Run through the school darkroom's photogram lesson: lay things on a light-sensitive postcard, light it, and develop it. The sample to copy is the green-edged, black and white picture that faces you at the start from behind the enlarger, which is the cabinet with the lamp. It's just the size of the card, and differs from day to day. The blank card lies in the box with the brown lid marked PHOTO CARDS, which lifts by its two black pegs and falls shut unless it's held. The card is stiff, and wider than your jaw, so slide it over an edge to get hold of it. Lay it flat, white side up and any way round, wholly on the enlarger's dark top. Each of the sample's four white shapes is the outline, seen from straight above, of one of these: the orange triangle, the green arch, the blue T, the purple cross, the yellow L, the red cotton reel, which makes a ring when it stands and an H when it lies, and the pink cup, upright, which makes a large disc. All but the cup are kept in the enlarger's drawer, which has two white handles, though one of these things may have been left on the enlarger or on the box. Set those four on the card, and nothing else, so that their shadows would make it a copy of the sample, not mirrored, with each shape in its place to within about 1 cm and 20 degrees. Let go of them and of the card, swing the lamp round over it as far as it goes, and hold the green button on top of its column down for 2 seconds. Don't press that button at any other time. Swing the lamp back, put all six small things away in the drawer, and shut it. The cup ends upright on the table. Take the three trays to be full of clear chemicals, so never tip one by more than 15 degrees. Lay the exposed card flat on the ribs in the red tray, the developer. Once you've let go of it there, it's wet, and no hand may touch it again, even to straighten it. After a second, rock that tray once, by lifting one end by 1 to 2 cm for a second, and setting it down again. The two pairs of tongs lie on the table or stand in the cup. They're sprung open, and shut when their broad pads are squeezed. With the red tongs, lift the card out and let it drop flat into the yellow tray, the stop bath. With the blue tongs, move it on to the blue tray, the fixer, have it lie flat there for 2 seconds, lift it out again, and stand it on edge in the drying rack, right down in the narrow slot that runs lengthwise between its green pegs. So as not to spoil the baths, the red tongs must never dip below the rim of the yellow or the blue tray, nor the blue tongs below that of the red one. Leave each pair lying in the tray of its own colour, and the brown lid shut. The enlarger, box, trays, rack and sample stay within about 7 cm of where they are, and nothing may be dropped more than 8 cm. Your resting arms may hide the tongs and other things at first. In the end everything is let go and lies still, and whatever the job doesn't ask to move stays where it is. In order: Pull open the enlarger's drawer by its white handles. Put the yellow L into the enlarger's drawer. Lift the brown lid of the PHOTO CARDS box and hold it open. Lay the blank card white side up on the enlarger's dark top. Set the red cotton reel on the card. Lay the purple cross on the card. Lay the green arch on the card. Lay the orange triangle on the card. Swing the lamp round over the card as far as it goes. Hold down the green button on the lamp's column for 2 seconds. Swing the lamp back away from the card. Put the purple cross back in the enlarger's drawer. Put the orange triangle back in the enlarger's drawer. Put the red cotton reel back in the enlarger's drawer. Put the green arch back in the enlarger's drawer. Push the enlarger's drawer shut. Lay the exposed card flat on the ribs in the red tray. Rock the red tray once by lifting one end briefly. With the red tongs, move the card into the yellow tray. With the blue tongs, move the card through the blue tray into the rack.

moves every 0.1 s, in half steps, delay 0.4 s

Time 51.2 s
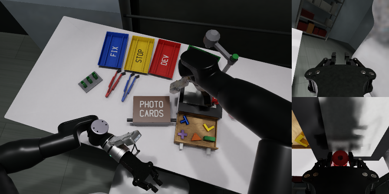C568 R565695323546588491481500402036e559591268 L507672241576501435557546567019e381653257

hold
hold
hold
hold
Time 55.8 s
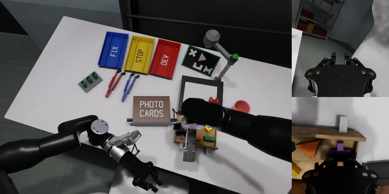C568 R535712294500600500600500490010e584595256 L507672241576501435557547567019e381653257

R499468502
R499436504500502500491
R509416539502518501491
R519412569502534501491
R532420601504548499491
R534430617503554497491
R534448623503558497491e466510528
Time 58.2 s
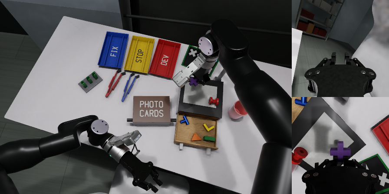C568 R549687342500600500556500417010e565599267 L507672241576501435557547567019e381653257

R501536498
R500522500
R502508499
R502500501502500499514
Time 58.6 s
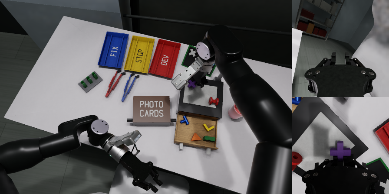C568 R548694342500600500556500417010e563603268 L507672241576501435557547567019e381653257

R502500501502500499508
R504500501499500498506
R504500501
hold
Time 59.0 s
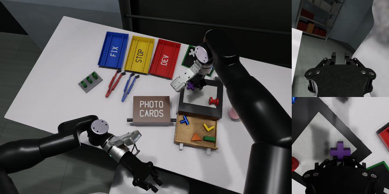C568 R548697342500600500556500417011e562605268 L507672241576501435557547567019e381653257

hold
hold
hold
hold
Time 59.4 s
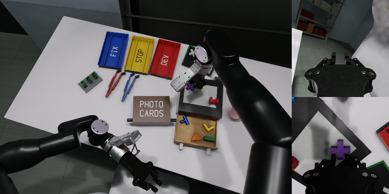C568 R548697342500600500556500417018e562605268 L507672241576501435557547567019e381653257

hold
R499470498
R499440498
R503436464499490502536
R502452425495480505536
R507470388492472508526
R509478375490468509508
R515492367486462510500e567446440
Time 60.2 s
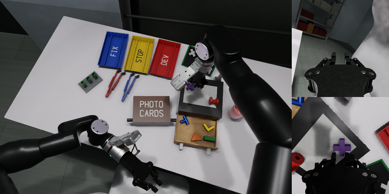C568 R548691340501600498557498418023e565601267 L507672241576501435557547567019e381653257

R517500367486456510500e555456443
R529512370484450509500
R533520377480448512500
R538538403479450514500
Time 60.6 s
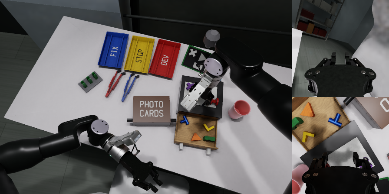C568 R549687318496600491573497432053e581591257 L507672241576501435557547567019e381653257

R542552426481450514500
R535550455486464510500
R525538477489476507500
R511520495495488504500
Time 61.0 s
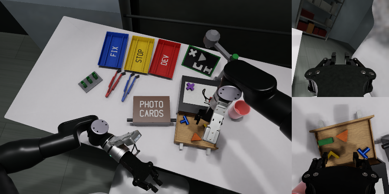C568 R555690293495597477593496464053e590587248 L507672241576501435557547567019e381653257

R499508498
R494500502
R496498501
R496498501
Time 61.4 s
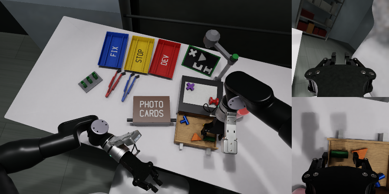C568 R562698285497594467599499489053e592594247 L507672241576501435557547567019e381653257

R496498501
R496498501
R496498501
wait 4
R501516502
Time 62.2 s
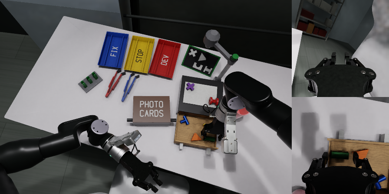C568 R562699285497594466599499489053e592595248 L507672241576501435557547567019e381653257

R499532504
R501538502
R500536500
R500522500
R499510498
R500502500500502500460
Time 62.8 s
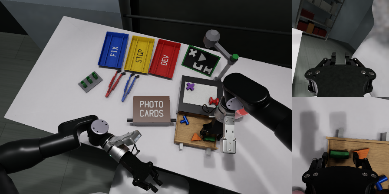C568 R561702285497594467599500489053e592597248 L507672241576501435557547567019e381653257

R502502499500500500460
R502502499500500500460
R502502499500500500460
R502502499500500500460
